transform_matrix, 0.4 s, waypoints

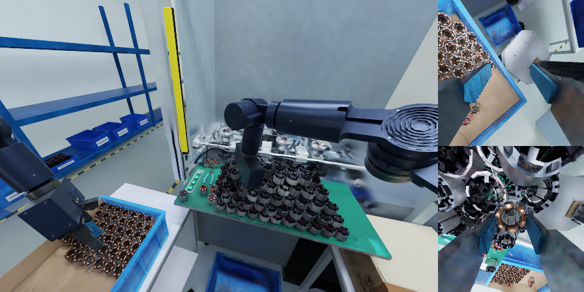R 541 -93 314, 0 5 -100, -99 -14 0, 35. L 353 304 350, -12 -36 -92, -72 -61 33, 52. Base. Camera 143 0 739, 86 -1 -51, -1 -100 0
right matrix: 0.141 -0.990 -0.004 0.541 -0.989 -0.141 0.052 -0.093 -0.052 -0.003 -0.999 0.314; gripper: 0.035
left matrix: 0.689 -0.715 -0.118 0.353 -0.700 -0.615 -0.364 0.304 0.188 0.333 -0.924 0.350; gripper: 0.052
base: 0.000 0.000 0.000

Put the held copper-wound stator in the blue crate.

right matrix: 0.204 -0.979 0.025 0.528 -0.977 -0.202 0.072 -0.085 -0.065 -0.039 -0.997 0.329; gripper: 0.000
left matrix: 0.690 -0.714 -0.118 0.353 -0.699 -0.616 -0.362 0.305 0.186 0.332 -0.925 0.350
base: 0.000 0.000 0.001
